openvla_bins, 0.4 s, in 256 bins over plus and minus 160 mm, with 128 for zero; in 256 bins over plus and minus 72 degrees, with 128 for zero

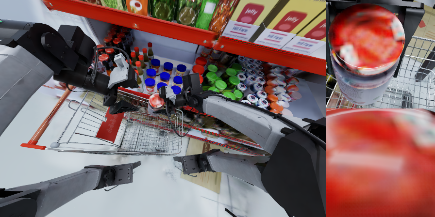R -36 -16 447, -96 16 25, -7 -94 34, 71. L -101 -44 340, 68 24 69, 12 90 -43, 97. Camera 555, 6 -45 -89

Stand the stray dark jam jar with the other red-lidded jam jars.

128 128 128 128 128 128 78 128 128 128 128 128 128 254
